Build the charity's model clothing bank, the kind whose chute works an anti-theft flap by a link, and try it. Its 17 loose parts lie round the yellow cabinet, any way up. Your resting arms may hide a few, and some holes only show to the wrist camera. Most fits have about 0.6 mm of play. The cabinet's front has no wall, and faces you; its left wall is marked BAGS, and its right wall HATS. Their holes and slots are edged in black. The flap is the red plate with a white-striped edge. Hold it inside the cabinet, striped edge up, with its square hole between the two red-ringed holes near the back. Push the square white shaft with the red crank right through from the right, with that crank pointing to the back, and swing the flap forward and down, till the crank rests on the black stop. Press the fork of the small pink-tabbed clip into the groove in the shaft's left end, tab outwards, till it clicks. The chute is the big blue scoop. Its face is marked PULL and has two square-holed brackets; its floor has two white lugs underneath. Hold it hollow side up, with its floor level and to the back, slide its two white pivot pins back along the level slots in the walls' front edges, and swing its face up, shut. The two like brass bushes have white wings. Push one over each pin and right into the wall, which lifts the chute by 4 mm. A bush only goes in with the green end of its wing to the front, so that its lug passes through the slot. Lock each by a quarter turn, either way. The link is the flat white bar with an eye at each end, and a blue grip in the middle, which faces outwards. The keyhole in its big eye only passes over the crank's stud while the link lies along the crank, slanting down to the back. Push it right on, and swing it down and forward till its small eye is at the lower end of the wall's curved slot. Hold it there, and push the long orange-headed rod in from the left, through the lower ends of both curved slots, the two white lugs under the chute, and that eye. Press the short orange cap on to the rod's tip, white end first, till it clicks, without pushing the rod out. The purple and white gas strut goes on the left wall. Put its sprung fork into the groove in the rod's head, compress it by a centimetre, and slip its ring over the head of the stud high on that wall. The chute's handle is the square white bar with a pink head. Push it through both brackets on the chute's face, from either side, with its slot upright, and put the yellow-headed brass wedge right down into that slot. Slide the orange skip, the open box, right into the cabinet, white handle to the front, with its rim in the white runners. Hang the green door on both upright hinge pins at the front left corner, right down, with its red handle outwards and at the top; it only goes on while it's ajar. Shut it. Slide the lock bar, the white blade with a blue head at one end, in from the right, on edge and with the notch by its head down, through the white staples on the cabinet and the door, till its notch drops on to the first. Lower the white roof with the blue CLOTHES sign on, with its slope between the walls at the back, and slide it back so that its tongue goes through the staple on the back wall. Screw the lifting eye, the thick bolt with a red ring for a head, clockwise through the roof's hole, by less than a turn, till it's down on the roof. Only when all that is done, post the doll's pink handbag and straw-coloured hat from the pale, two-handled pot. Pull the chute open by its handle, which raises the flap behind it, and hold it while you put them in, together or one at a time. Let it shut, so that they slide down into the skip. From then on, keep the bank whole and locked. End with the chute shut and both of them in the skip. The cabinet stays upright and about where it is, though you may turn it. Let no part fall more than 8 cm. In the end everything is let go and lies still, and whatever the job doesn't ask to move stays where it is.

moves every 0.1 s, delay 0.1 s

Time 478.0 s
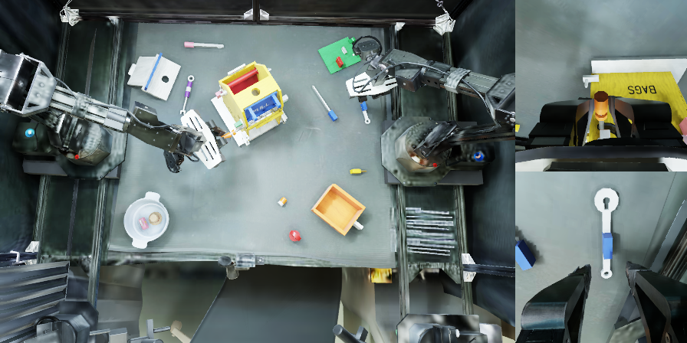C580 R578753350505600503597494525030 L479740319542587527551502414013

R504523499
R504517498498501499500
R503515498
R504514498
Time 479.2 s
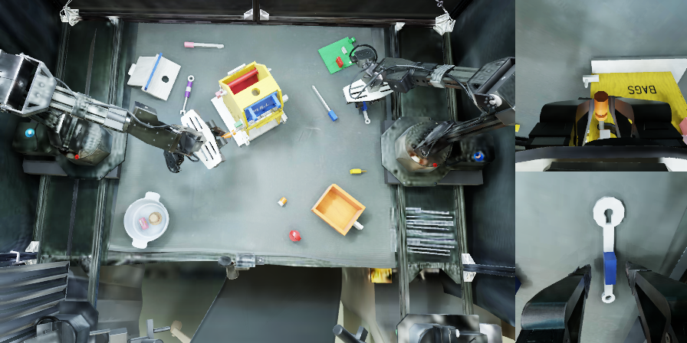C580 R579764351505600503597494524030 L479740319542587527551502414013

R503504498
R504504497
R503503497
R503503498
R502502498
R503503498
R503503498
R502502498
R502503498
R502502498
R503503497
R503503498
R503503498
R502502498
R503503497
R503503498
R503503497
R502502498
R503503497
R503503498
R503503497
R503503497
R503503498
R501501499500501499471
R500500500500501500471
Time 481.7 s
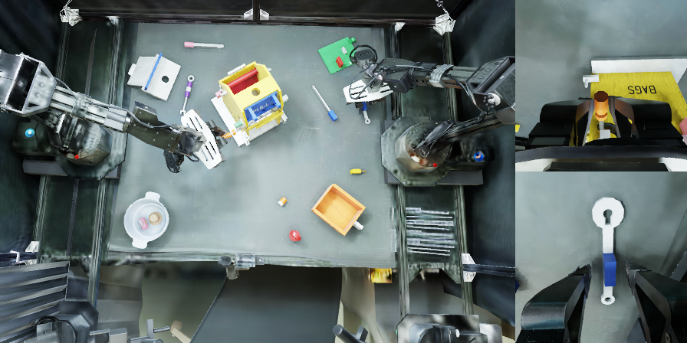C580 R579765351505600503597494524023 L479740319542587527551502414013

R500500500500500500485
R500501499500500500492
R501501500500500500492
R500501499499500500492
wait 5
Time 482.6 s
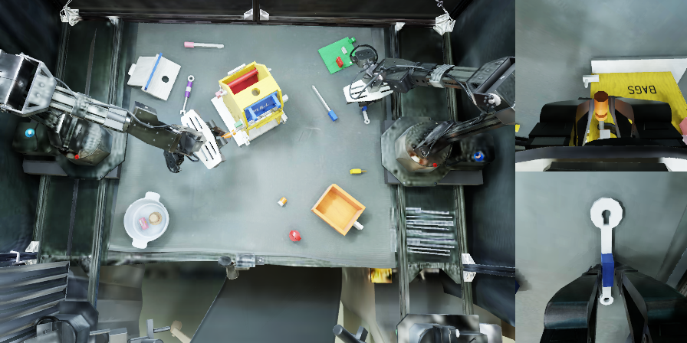C580 R579765351505600503597494524010 L479740319542587527551502414013

hold
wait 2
R501494500
R500488500
R498479502501499501492
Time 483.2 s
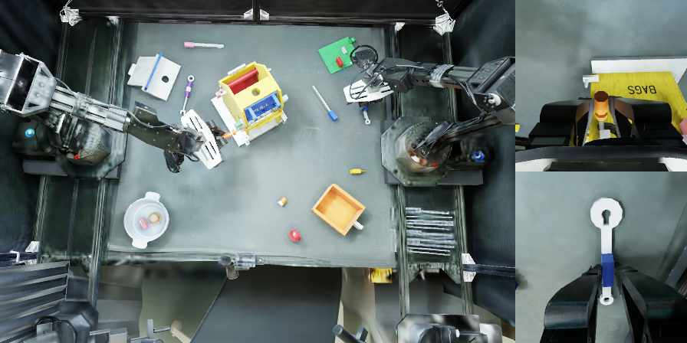C580 R580764350506600501597494524010 L479740319542587527551502414013

R496472505502499502492
R491471514506498503492
R486472523509496505492
R478474539515491508492
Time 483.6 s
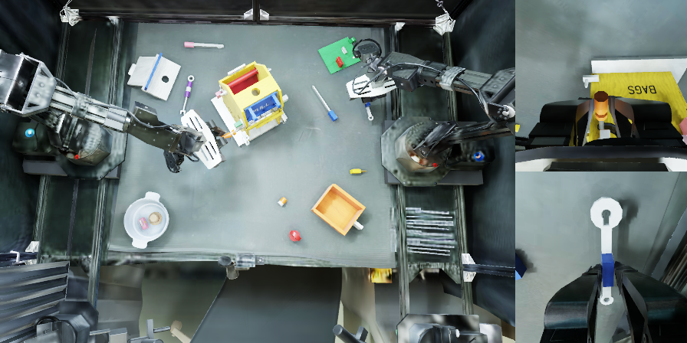C580 R579756352505600504597494525010 L479740319542587527551502414013

R472476551520488509492
R466475560524486510492
R463474562525484510492
R462472562526482510492
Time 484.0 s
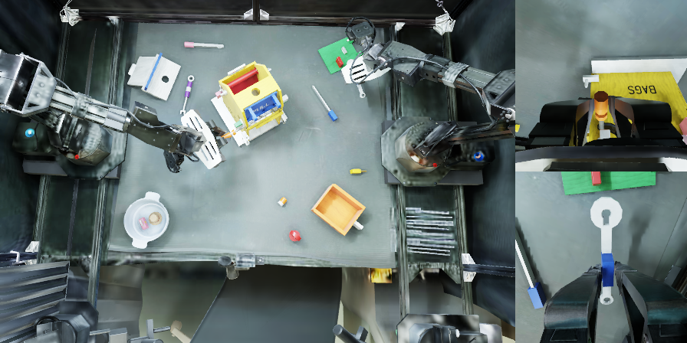C580 R570749368493596526592496538009 L479740319542587527551502414013

R461469561526482510492
R459466559526481509492
R457463557527480508492
R455461553527479507492
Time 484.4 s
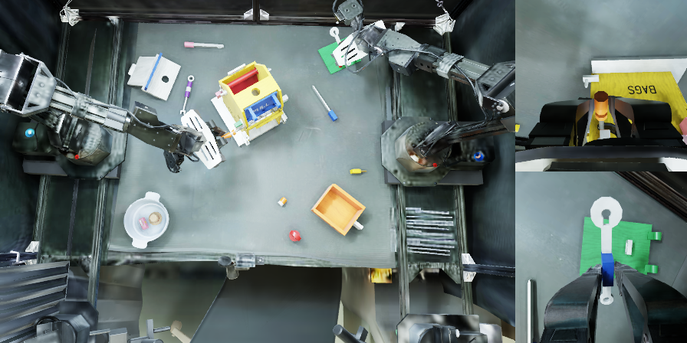C580 R558740388476584549582491556009 L479740319542587527551502414013

R453460550528477507492
R451458545529475507492
R449456541529474506492
R447458531529472506492
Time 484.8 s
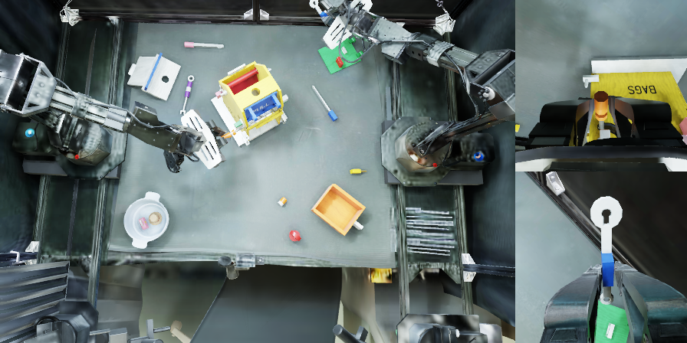C580 R542728405455563563564474572009 L479740319542587527551502414013

R447460525528471505492
R449463517527471506492
R450467509527470505492
R454474500525469505492
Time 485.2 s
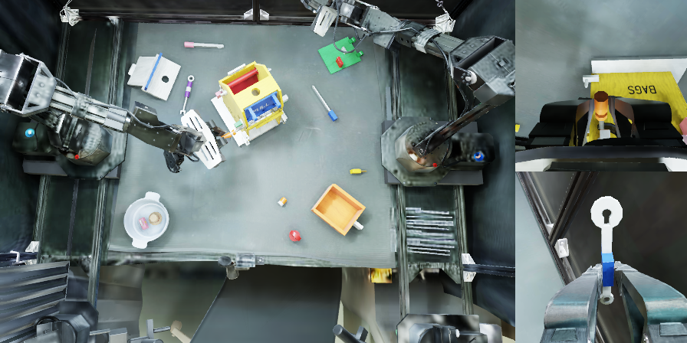C580 R525718412431541560538451578009 L479740319542587527551502414013

R457478493524468506492
R461484485522467507492
R465490480521467506492
R472497472518466507492
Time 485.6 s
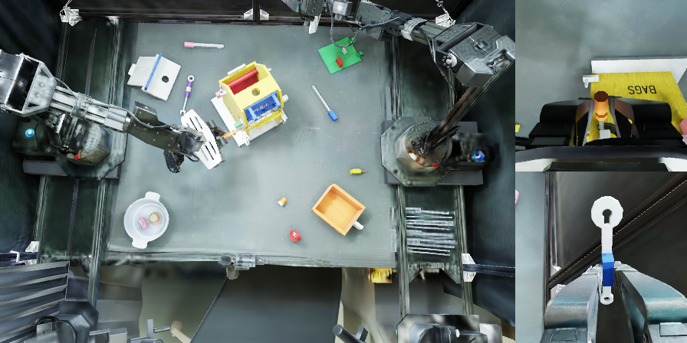C580 R510715409410524537510430571009 L479740319542587527551502414013

R477501468517465507492
R487508462514464508492
R495515458511463509492
R506520455507463510492
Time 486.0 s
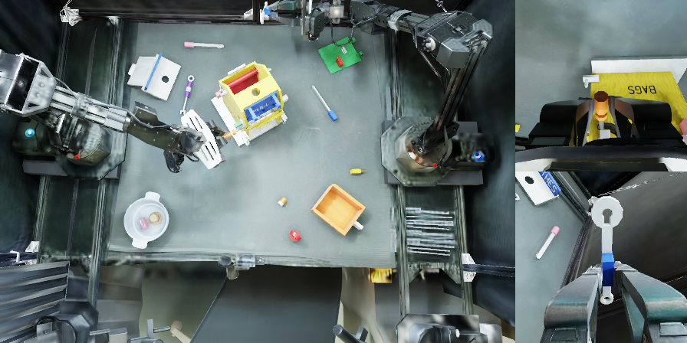C580 R504720397401514499487418556009 L479740319542587527551502414013

R514524453504464510492
R520526456499468510492
R522525458496471510492
R509512471497482506492
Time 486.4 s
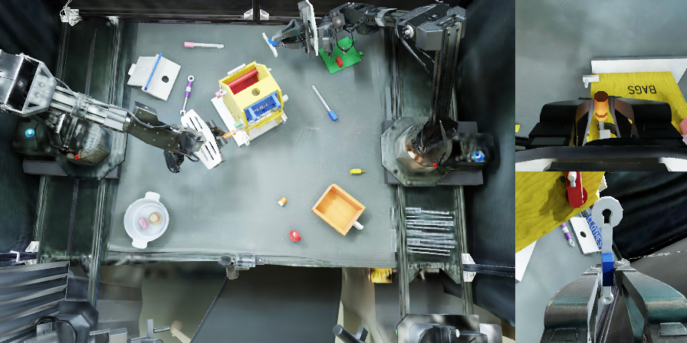C580 R509732380409504458475414545009 L479740319542587527551502414013

R495501482499491503492
R488494490501497502492
R486492489
R489492493
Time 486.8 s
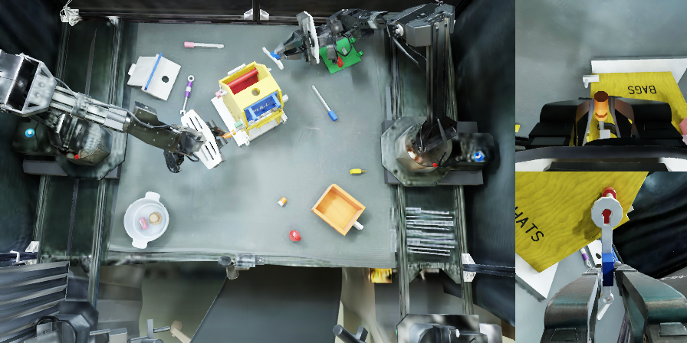C580 R509736374414501449473415544009 L479740319542587527551502414013

R493491496
R496492499
R497492499
R497492499
R496492498
R496492499
R497492498
R497492498
R497492498
R497492497
R497493498
R497492498
R497493497
R498493498
R498493498
R497493497
R497493498
R498493498
R497493498
R497492498
R497492498
R498493498
R498492498
R497493498
R495492496
R492493495499499501492
R493492495
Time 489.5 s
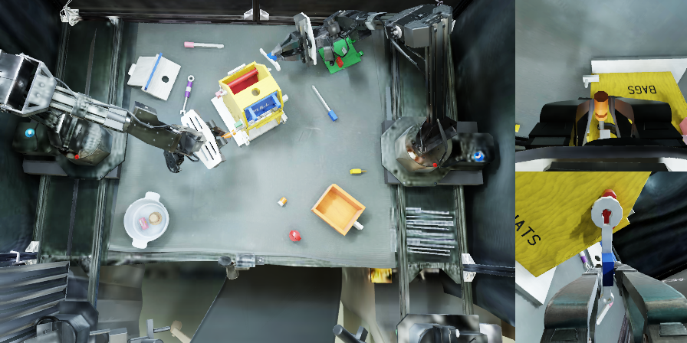C580 R508735373414500449473414544009 L479740319542587527551502414013

R491493494
R492494495
R492494496
R494494497
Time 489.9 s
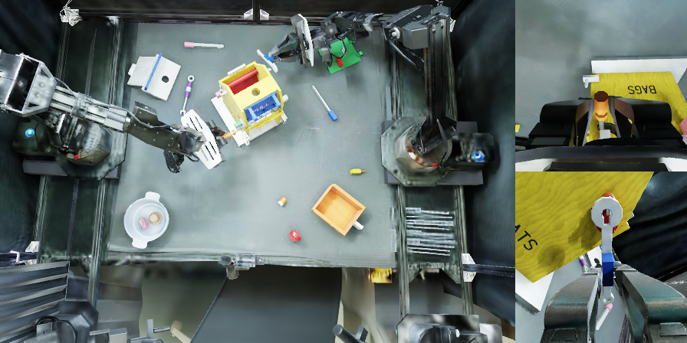C580 R506735372414500448474414544009 L479740319542587527551502414013

R496494498
R497494499
R497494498
R497494498
R497495498
R497494498
R498495497
R497494498
R498495499
R498494498
R497494498
R498494498
R497495498
R497494498
R498495498
R497494498
R497494498
R497494498
R498495497
R497494498
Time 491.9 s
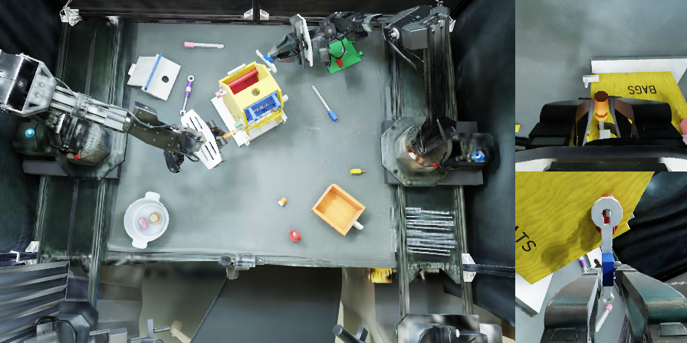C580 R505735372414500448473414544009 L479740319542587527551502414013

R498495499
R498495499
R498495499
R498495499
R497494498
R497492498499499501492
R497493498
R498494498
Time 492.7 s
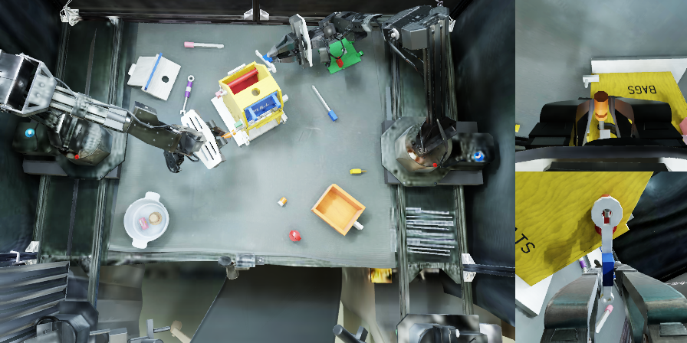C580 R505734372415500448473415545009 L479740319542587527551502414013

R498495499
R499495498
R498495498
R499495498
R499495498
R499495498
R499495498
R499494498
R499495498
R499495498
R499495498
R499496498
R499495498
R498495497
R498495497
R499496497
R499495499
R499496498
R499495498
R499495498
R499496498
R499495498
R499495498
R497495497
R496496497
R496496497
R495496496
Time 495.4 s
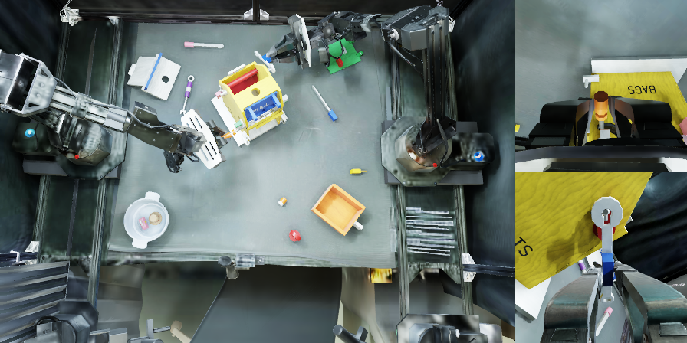C580 R504734371415499448473415545009 L479740319542587527551502414013

R494497497
R495497497
R494497497
R494497497
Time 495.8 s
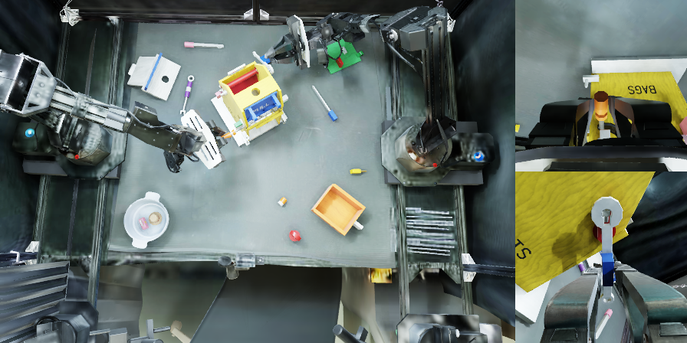C580 R503734371415499448473415545009 L479740319542587527551502414013

R494497496
R495497497
R496497497
R497496498
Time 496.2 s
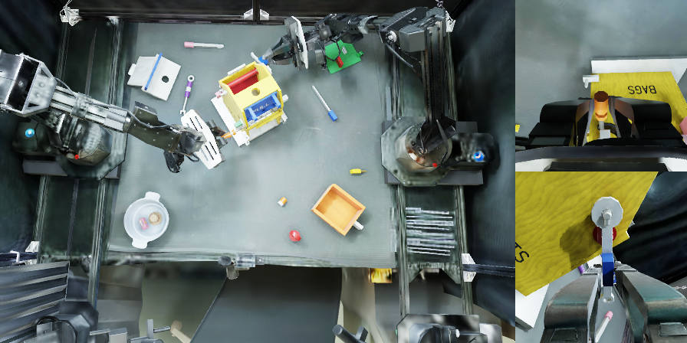C580 R502734370415499448473415545009 L479740319542587527551502414013

R498496499
R498497499
R498497500
R499497500
R499497500
R499498499
R499497500
R499497500
R499497500
R499497499
R499497499
R499497499
R499498499
R499497500
R499497499
R499498500
R499498499
R499497500
R499498499
R499497500
R499497500
R499497500
R499498500
R500500498495500496492
R501503496490501492492
R502503496489502492492
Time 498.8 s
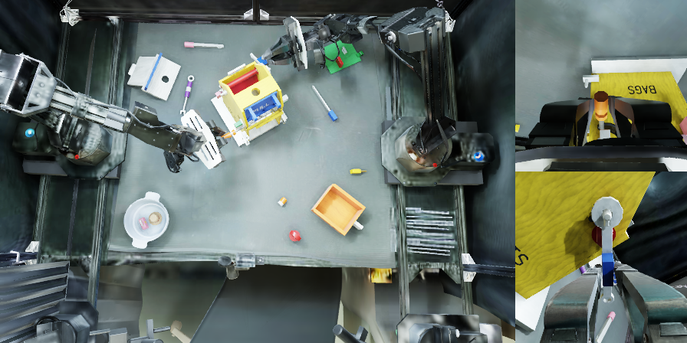C580 R501734370415499448471418549009 L479740319542587527551502414013

R503504494488502491492
R503504493488501490492
R503504493489501491492
R503503494488501491492
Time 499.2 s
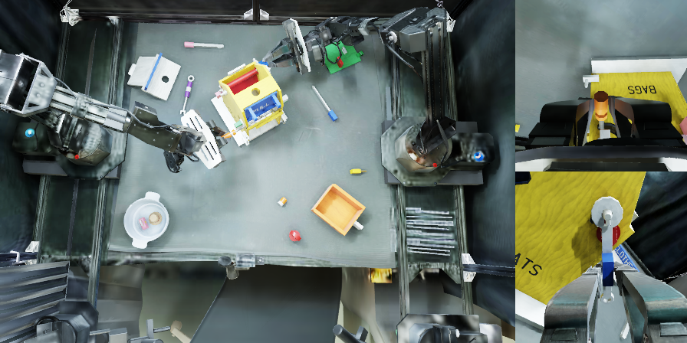C580 R502736369414501449464430561009 L479740319542587527551502414013

R504503493486501490492
R503502493488500492492
R503503492488500492492
R503504491486500491492
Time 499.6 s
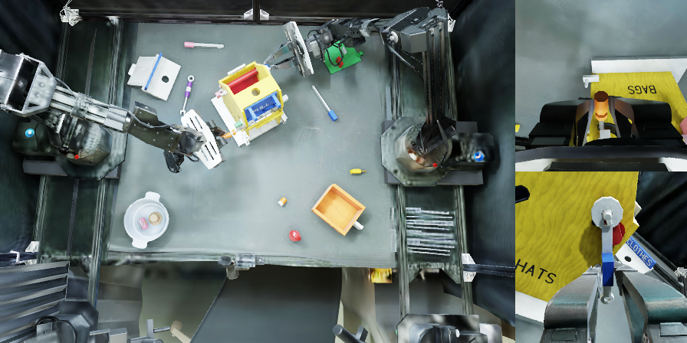C580 R503737367414502450457445571009 L479740319542587527551502414013

R503503491488500492492
R504502492488500492492
R504502491486500491492
R503502491488500492492
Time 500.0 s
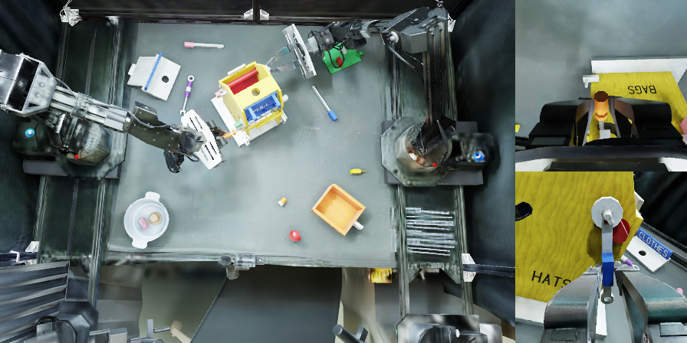C580 R504738365414502449453462579009 L479740319542587527551502414013

R503501491488499492492
R504502490486499491492
R504501491488500492492
R504501491487500492492
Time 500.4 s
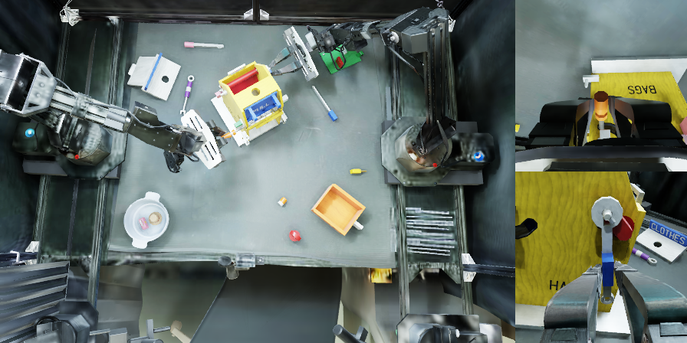C580 R505739364414502449449481584009 L479740319542587527551502414013

R504501491486500491492
R504500491488500492492
R504499491488500492492
R505500490486499491492
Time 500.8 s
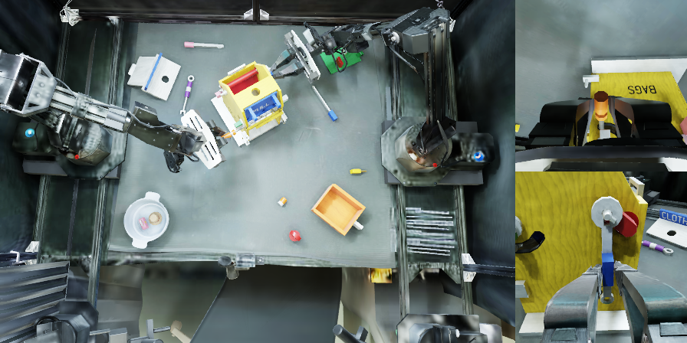C580 R506739362414502449449500586009 L479740319542587527551502414013

R504499491488499492492
R504499490488499492492
R504499490486500491492
R504499491488500492492
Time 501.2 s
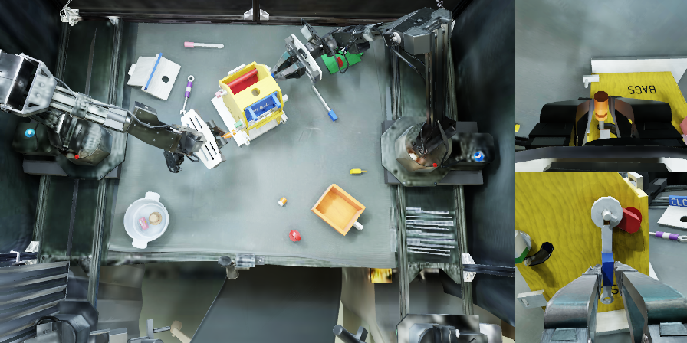C580 R507739360415502448449519584009 L479740319542587527551502414013

R504498491488500492492
R504497489486499491492
R504498491488499492492
R504497490488499492492
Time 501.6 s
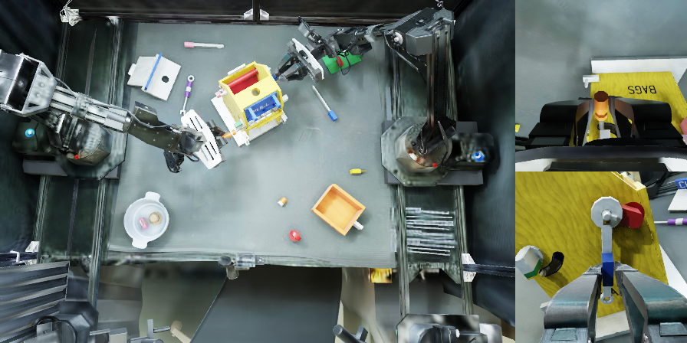C580 R509738358415502448452539579009 L479740319542587527551502414013

R504497490487500491492
R504497491489500493492
R504496491488499492492
R504495491486500491492
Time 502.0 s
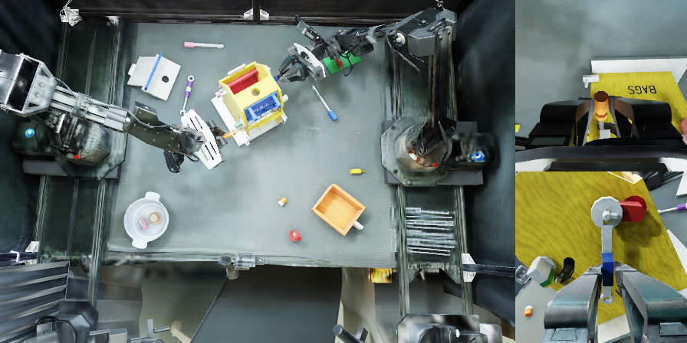C580 R510737356415502447457555571009 L479740319542587527551502414013

R503496491488499493492
R503496491489499493492
R504495491487499491492
R504496491489499492492
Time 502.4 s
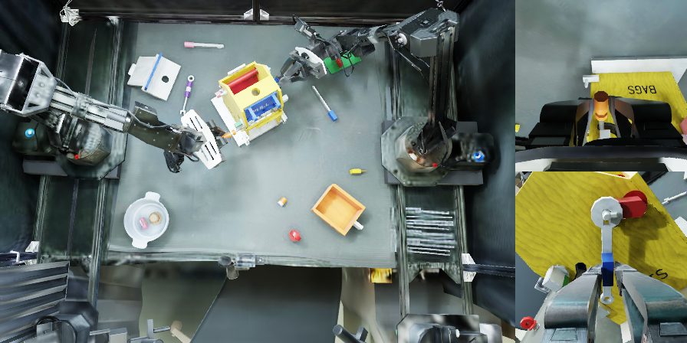C580 R510736355415501447463571560009 L479740319542587527551502414013

R503495491489499493492
R503494491487499492492
R503494492488499493492
R503494492488499492492
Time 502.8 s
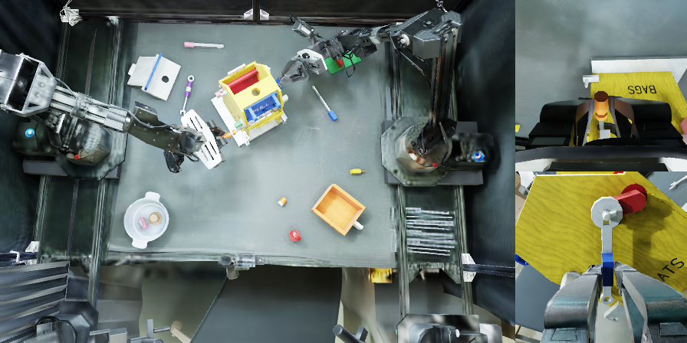C580 R511734353415501447471583547009 L479740319542587527551502414013

R503493491487499491492
R503495493489500493492
R502497493495499497492
R502498495
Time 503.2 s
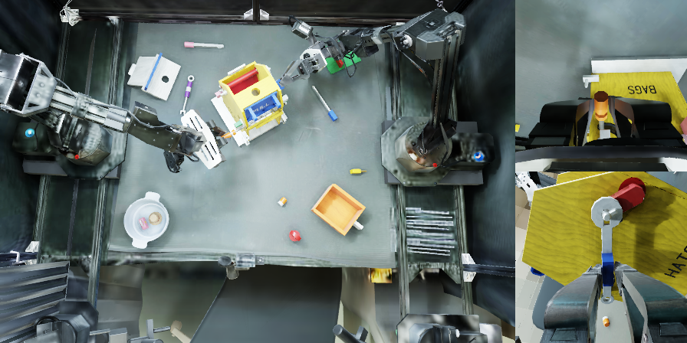C580 R512733352415501447479592534009 L479740319542587527551502414013

R501498495
R501499494
R501500494
R502499495
R501499494
R502499495
R501498495
R501499495
R501499494
R501499494
R501499494
R501498494
R502499495
R501499494
R501499494
R501499495
R501499495
R501499494
R501499495
R501499494
R501499495
R501499495
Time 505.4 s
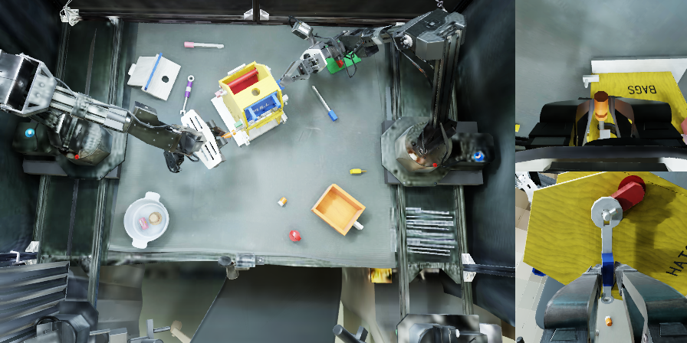C580 R512732352415501447480592533009 L479740319542587527551502414013

R501499495
R501501495501500501492
R502502494500500503492
R501501495501500503492
R501501495
R501501496
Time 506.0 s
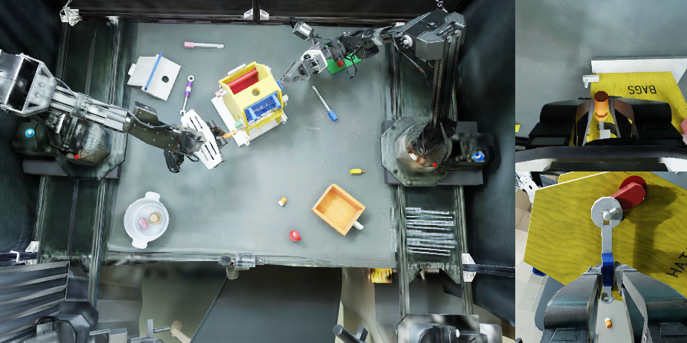C580 R512732352415499448479592533009 L479740319542587527551502414013

R502502495
R502501495
R501502495
R501502496
R502502495
R502502495
R502502495
R501501496
R501501496
R501501496
R501501495
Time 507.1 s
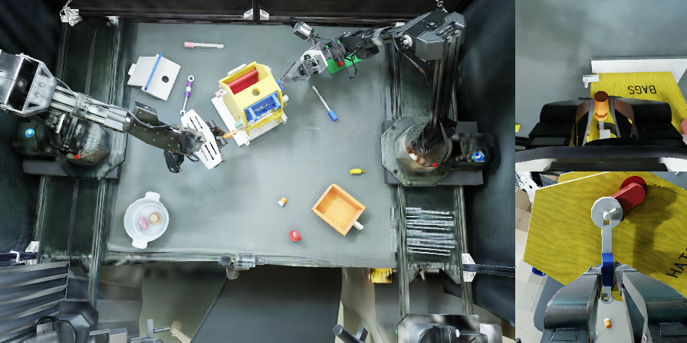C580 R512732352415499448478592534009 L479740319542587527551502414013

R501501496
R501501495
R501502496
R501502496
R501501496
R501501496
R501501496
R501501496
R501501496
R501501496
R501502496
R502502496
R502502496
R501502496
R501503495
R501502496
R501502496
R502502496
R501502496
R501501496
R501502496
R502502496
R502502497
R501502495
R501502496
R501502496
R501502496
R501502496
R501501496
R501502496
R501502496
R501502496
R501502497
R501502496
R501502496
R501502496
R501502496
R501502497
R501502496500498499492
R502503496
R501503496
R502503496
R501503497
R501503497
R501503497
R501503497
R501502497
R501503497
R501502497
R501503497
R501503497
R501502497
R501502497
R501502496
R501502497
R501502497
R501502498
R501502497
R501502497
R501502497
R501502497
R501502497
R501502497
R501502497
R501502497
R501502497 L501500501
R501502498 L503500502
R501502498 L504500503
R501502497 L500500500
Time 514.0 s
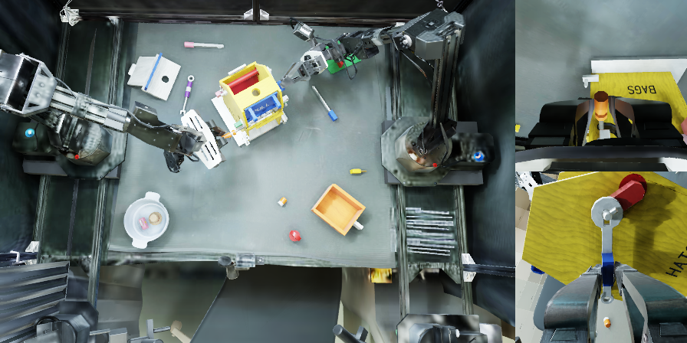C580 R512733352415499447478592534009 L479740319542587527551502414014

R501502498 L500500500
R501502498
R501502497
R501502498 L502500501
R501502497 L503500502
R501502498 L505500502
R501502497 L506500503
R501502497 L500500500
R501502497 L500500500
